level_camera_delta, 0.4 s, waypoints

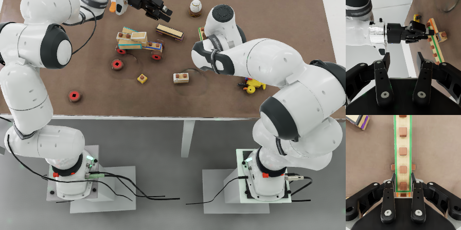R 149 1094 720, -4 97 23, 99 0 15, 32. L -18 946 788, 88 24 -42, -15 96 23, 51. Camera 1153, 0 93 36, 100 0 0

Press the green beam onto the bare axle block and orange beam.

R501505499500500500469 L500500500500500500499
